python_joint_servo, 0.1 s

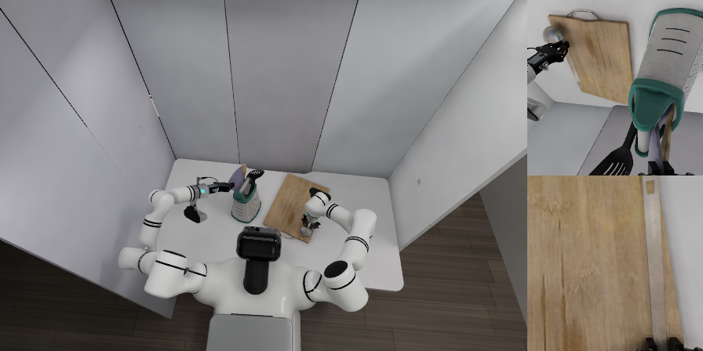R joints 52 90 -144 -63 -117 -61 252, 384 -231 26, 12 -5 -99, -42 -91 0, 19. L joints -16 -94 79 105 106 70 2, 431 139 286, 56 -63 -55, 46 78 -43, 5. Camera -186 -24 1324, 54 2 -84, 7 -100 2
right.servo_j([0.908, 1.579, -2.522, -1.102, -2.044, -1.072, 4.391])
right.gripper.move(0.019)
left.servo_j([-0.274, -1.633, 1.381, 1.830, 1.845, 1.225, 0.032])
left.gripper.move(0.005)

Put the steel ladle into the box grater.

right.servo_j([0.908, 1.585, -2.523, -1.097, -2.047, -1.068, 4.390])
right.gripper.move(0.013)
left.gripper.move(0.000)
